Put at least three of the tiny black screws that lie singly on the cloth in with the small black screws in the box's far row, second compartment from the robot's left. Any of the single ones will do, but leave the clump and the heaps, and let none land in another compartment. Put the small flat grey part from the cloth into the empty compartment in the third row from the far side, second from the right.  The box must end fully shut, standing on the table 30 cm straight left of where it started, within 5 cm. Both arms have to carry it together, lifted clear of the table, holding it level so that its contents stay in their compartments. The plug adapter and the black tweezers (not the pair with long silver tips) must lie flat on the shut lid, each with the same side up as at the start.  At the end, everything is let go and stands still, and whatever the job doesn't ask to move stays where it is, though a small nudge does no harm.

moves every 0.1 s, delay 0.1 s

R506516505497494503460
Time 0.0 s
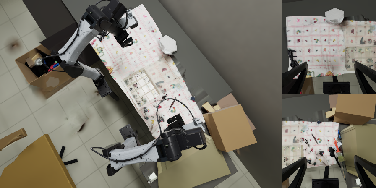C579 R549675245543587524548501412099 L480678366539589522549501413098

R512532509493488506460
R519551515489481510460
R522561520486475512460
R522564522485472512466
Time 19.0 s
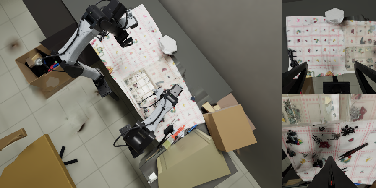C579 R533736279499600501588500548004 L480678366539589522549501413098

R498506498499491500515
R497511496499482500515
R495520493499473500508
R492529490498467501500
R491532488497475502500
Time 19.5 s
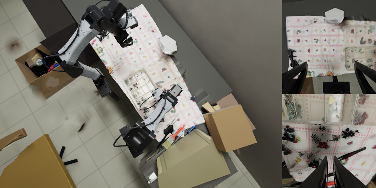C579 R533739279501600502577498564015 L480678366539589522549501413098

R492532490497484502500
R493530491496492502500
R492530490495496503500
R492529490495497504500
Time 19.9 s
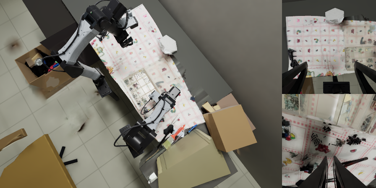C579 R533745279502600504568496573015 L480678366539589522549501413098

R491527489495498504500
R492523490495499504500
R492521490495499504500
R492519490495499504500
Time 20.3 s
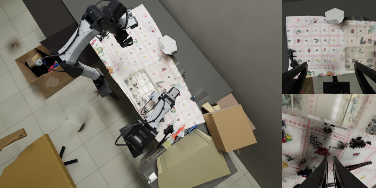C579 R533747279502600503568496573015 L480678366539589522549501413098

R492518490495499504500
R492517490495499504500
R492517490495499504500
R492517490495499504500
R493513492496500503500
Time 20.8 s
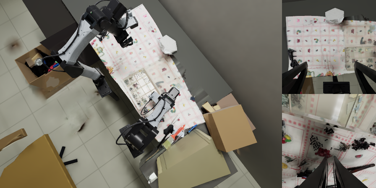C579 R531750277500600501567500574015 L480678366539589522549501413098

R497507495
R499503498
hold
hold
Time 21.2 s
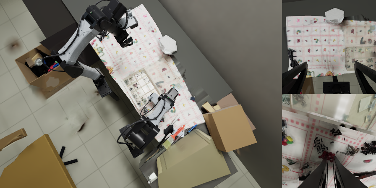C579 R531751276498600499567502574015 L480678366539589522549501413098

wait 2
R500502500
R500504500
R500504499
R500504499
R500504499
R500504499
R500504499
R500504499
R500504499
R500504499
R500503499500500500495
R500502499500500500495
R499502499500500500495
R499502498499500500495
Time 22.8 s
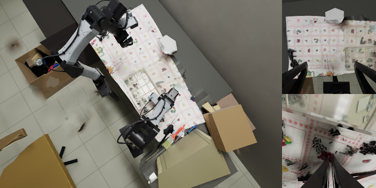C579 R531751277499600500567500574007 L480678366539589522549501413098

R498502497499500501495
R498502497
R498502497
R498502497
R498493497
R498484497499500501508
R499472499
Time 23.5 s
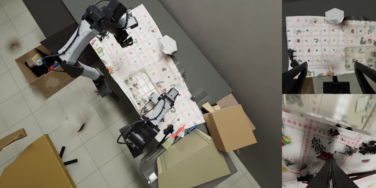C579 R530751275497600498567503574002 L480678366539589522549501413098

R504459505502500498500
R510454511505500495500
R512456513507500494500
R510467511506500494500
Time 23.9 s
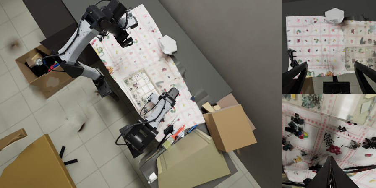C579 R529743274495600495567507574002 L480678366539589522549501413098

R508475509505500495500
R507480508505500496500
R507481508505500496500
R507481508505500496500
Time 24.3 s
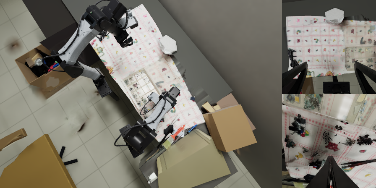C579 R529741275495600496567506574002 L480678366539589522549501413098

R507482508505500496500
R507482508505500496500
R506485506504500496500
R503492503502500498500
R501497501
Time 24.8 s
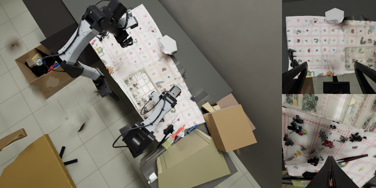C579 R531737277499600500567501574002 L480678366539589522549501413098

hold
hold
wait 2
R504491509500501500500
R508482518500503500500
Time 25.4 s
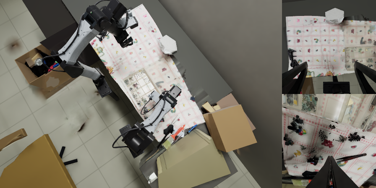C579 R532734278499600500568500574002 L480678366539589522549501413098

R510486542500506500500
R508498559499509501500
R495509570498511502500
R485510570497513502500
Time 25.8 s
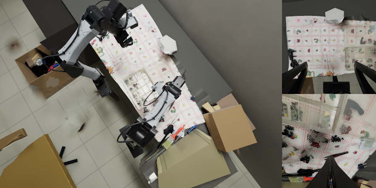C579 R536729294500600502571498571002 L480678366539589522549501413098

R472509567498514502500
R465509564498515501500
R452511554498516502500
R444514546498517502500
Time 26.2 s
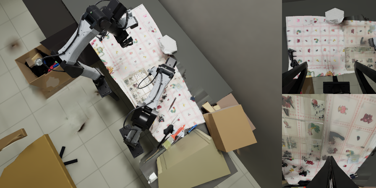C579 R525729316500600502577499564002 L480678366539589522549501413098

R446519528497515502500
R453523515497514501500
R472533504497511501500
R486544497495508501500
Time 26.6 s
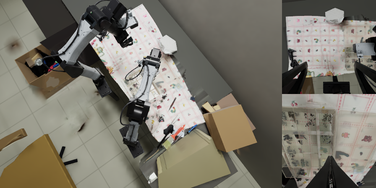C579 R510733325500600504584498554002 L480678366539589522549501413098

R493542492494505502500
R495537493494503501500
R495533493494502501500
R494531492494501501500
